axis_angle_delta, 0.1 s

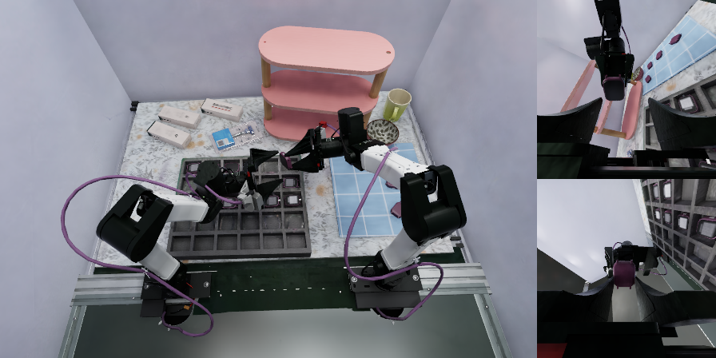R 286 -42 231, 4 97 -22, -41 -18 -89, 40. L 275 -3 206, 13 -99 8, -46 -13 -88, 90. Camera -197 9 938, 51 1 -86, -2 -100 -3

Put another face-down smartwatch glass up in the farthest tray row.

right position: 0.0 0.0 0.2; rotation: -0.11 -0.89 -0.45 0.7; gripper: 2.8
left position: 0.6 -0.8 2.1; rotation: -0.50 -0.86 0.12 4.7; gripper: 9.1
